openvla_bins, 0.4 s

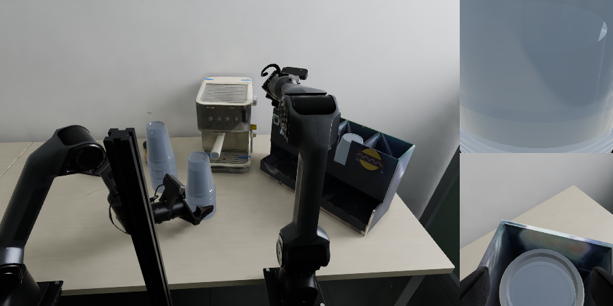R 221 -155 954, 44 13 89, 83 32 -46, 77. L -92 148 888, 72 -10 69, 66 42 -62, 88. Camera 664, 0 -83 -56

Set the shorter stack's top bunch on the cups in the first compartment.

99 134 87 128 110 116 203 128 128 128 128 128 128 122
